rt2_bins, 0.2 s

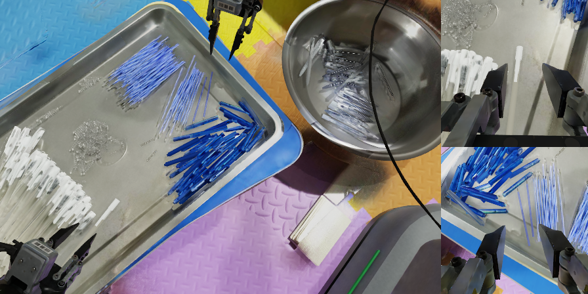R 533 -145 117, -14 55 -82, 93 36 8, 35. L 508 257 99, 13 -68 -72, -99 -16 -3, 34. Camera 324 125 734, 15 -20 -97, -78 -63 1

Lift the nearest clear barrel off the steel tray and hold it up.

0 133 140 104 117 134 151 169 131 123 109 131 132 117 171
